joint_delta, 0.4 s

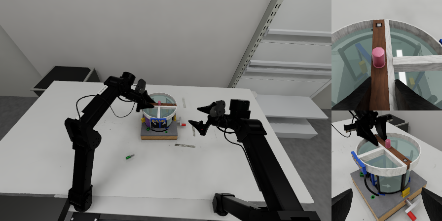R joints 2 75 73 -39 -50 -31, 324 -176 254, 50 77 -39, 84 -55 -1, 87. L joints -18 125 131 -67 53 61, 434 31 195, 0 -85 -53, -100 0 0, 28. Camera -59 -33 739, 64 -1 -77, 2 -100 3

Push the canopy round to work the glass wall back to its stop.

R500500500500500500501 L496465440550489468472
